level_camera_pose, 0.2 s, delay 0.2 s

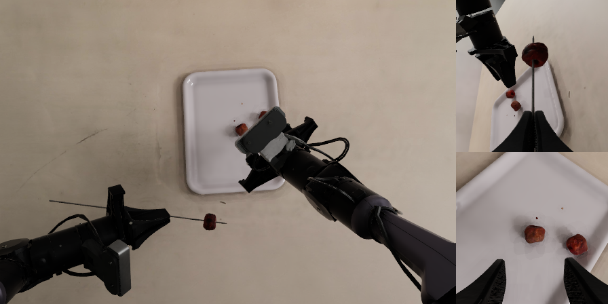R 58 803 267, -38 74 55, 72 -13 68, 45. L -109 749 119, 84 39 36, -9 77 -63, 2. Camera 883, 0 96 29, 100 0 0
R514701317462574555572487568045 L473687280584539536491577437002

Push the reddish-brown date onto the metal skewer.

R511706323449567554573500568045 L473687280584539536491577437000
